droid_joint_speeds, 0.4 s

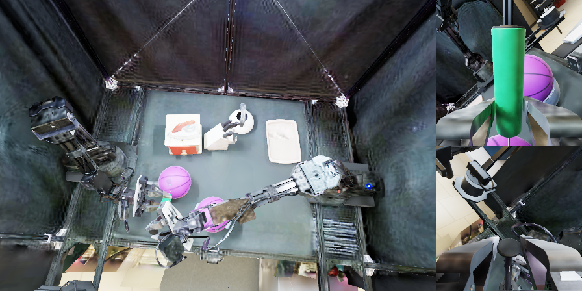R joints 24 34 -38 -16 29 -23, -271 182 296, -26 87 -43, 65 49 59, 25. L joints -63 -6 70 118 70 -117, -161 180 170, -11 -99 -10, -75 15 -65, 24. Camera -296 0 1042, 39 1 -92, 8 -100 2

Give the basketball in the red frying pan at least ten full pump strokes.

[-0.10, -0.07, 0.32, 0.05, -0.27, -0.05, 1.00, 0.00, 0.00, 0.00, 0.00, 0.00, 0.00, 1.00]
